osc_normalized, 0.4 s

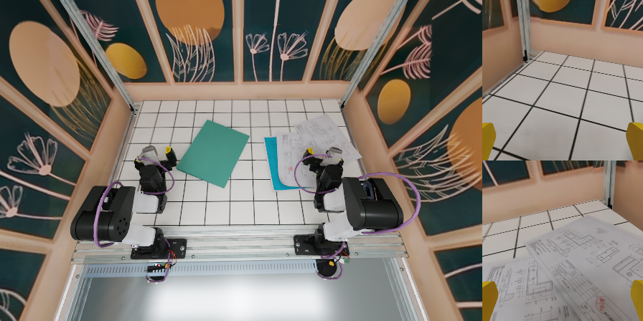R 348 -350 106, 97 -20 -15, -22 -97 -12, 93. L 353 342 124, 96 27 -12, 28 -96 6, 93. Camera -106 -2 845, 50 -1 -87, -2 -100 0

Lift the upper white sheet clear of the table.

[0.002, -0.141, -0.021, 0.192, 0.278, -0.163, -0.81, 0.000, 0.000, 0.000, 0.000, 0.000, 0.000, -1.00]
